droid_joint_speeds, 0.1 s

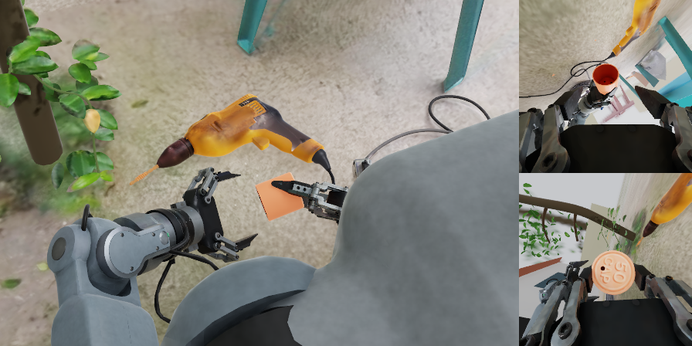R joints -66 72 -1 65 74 -10 -47, 416 21 185, 62 79 2, 26 -18 -95, 59. L joints 73 -66 -27 -98 -153 24 -60, 390 85 217, 31 -76 -57, 85 -5 53, 91. Camera -85 257 1084, 51 -21 -84, -38 -93 0

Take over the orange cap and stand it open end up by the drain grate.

[-0.02, 0.09, 0.03, -0.11, 0.14, -0.04, -0.19, 0.56, 0.01, -0.02, -0.01, 0.01, -0.02, -0.02, -0.01, 0.11]
